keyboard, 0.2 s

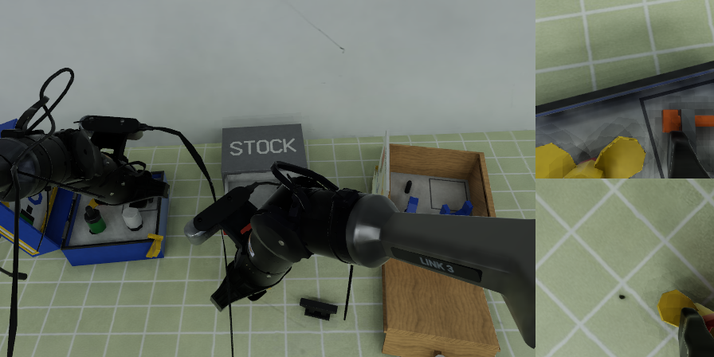R -42 541 307, -24 94 24, 71 1 70, 19. L -222 530 454, 8 87 49, 99 0 -17, 29. Camera 581, -3 74 67, 100 4 0

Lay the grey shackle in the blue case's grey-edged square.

R> z13 L> z13
